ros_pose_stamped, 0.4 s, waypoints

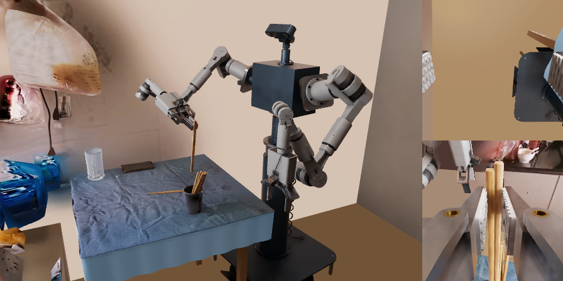R 504 77 386, -8 93 -36, 100 7 -5, 12. L 377 425 166, 0 -1 -100, 0 -100 1, 81. Camera 1167 1184 794, -53 -78 -34, -83 56 0
right_pose: {position: {x: 0.5039, y: 0.0767, z: 0.3857}, orientation: {x: -0.573, y: -0.595, z: -0.369, w: 0.426}}
right_gripper: {position: 0.0117}
left_pose: {position: {x: 0.3772, y: 0.4253, z: 0.1658}, orientation: {x: 1.000, y: -0.001, z: 0.002, w: 0.005}}
left_gripper: {position: 0.0806}

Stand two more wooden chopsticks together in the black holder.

right_pose: {position: {x: 0.5068, y: 0.0714, z: 0.3161}, orientation: {x: -0.571, y: -0.597, z: -0.368, w: 0.426}}
right_gripper: {position: 0.0000}
